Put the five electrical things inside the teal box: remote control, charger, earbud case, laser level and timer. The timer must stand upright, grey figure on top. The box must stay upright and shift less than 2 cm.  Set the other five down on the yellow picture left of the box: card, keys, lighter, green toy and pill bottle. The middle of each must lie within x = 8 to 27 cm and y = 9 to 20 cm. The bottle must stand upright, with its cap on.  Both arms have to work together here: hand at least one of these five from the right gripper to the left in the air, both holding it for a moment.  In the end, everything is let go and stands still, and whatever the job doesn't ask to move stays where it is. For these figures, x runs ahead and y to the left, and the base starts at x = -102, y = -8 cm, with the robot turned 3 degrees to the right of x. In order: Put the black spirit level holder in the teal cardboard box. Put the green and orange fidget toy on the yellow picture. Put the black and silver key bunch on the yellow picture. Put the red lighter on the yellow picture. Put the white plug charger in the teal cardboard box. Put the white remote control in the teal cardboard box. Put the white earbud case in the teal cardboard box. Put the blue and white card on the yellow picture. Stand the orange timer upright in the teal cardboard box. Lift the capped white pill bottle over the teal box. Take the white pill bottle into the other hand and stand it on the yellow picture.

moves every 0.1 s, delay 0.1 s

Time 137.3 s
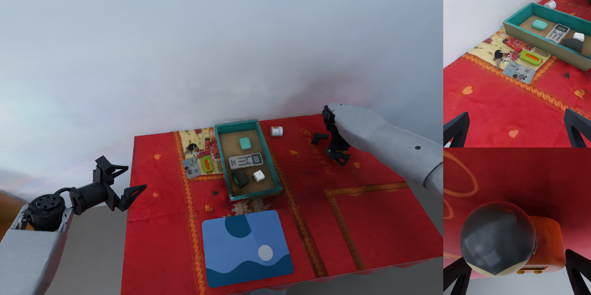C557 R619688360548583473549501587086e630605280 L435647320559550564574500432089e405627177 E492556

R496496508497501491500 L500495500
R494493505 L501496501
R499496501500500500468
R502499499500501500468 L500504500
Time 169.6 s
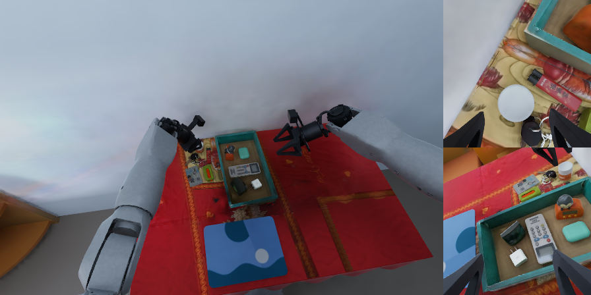C557 R548662355416553487504529596065e642608268 L472696383540586531561500421061e448633258 E492556

L465461476
R500498500 L470471481
L476481487
L489492492
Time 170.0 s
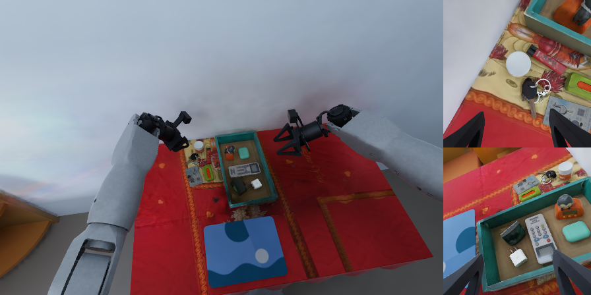C557 R548662355416553487504529596065e642608268 L460683376539587532562501421061e436635250 E492556

L500497495
L504500497
L503500498
L503499499
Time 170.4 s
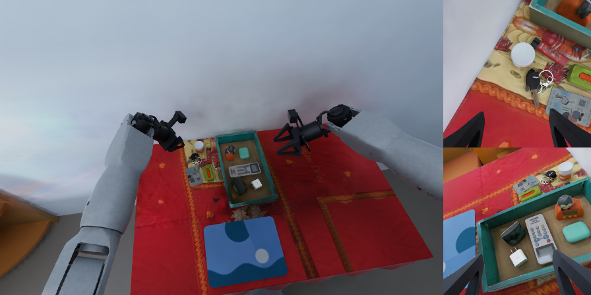C557 R548662355416553487504529596065e642608268 L458682375538587532562502422061e434635249 E492556

L502498499
L501498499
R500498500
hold
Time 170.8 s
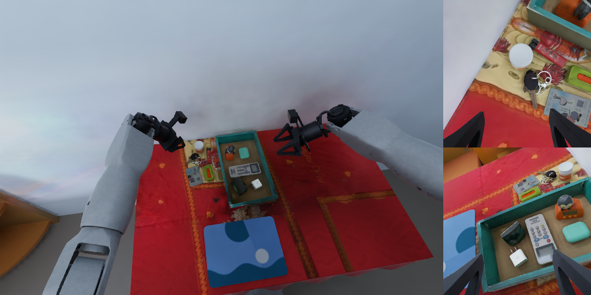C557 R548662355416553487504529596065e642608268 L458682374539587532562501421061e434635249 E492556

hold
L500498500
L500498500
L500498500
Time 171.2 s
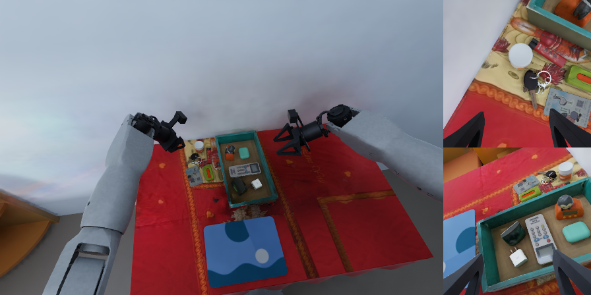C557 R548662355416553487504529596065e642608268 L458682374539587531562501421061e434635249 E492556

R500498500 L499498500
hold
R500498500 L500498500
hold
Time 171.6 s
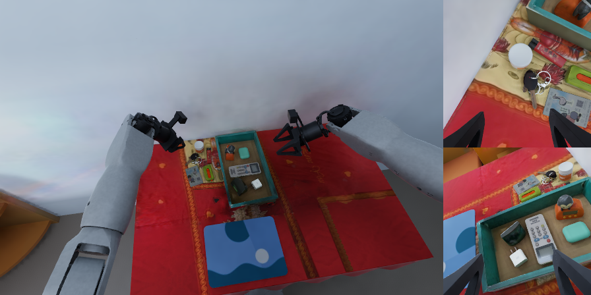C557 R548662355416553487504529596065e642608268 L458682374539587531562501421061e434635249 E492556

L500498501
hold
L500498500
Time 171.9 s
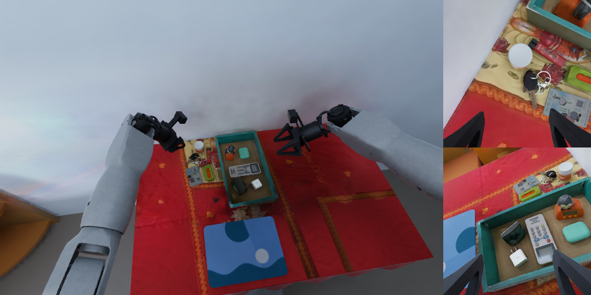C557 R548662355416553487504529596065e642608268 L458682374539587531562501421061e434635249 E492556

L500498500
hold
hold
R500498500 L500498501
L500498500
done
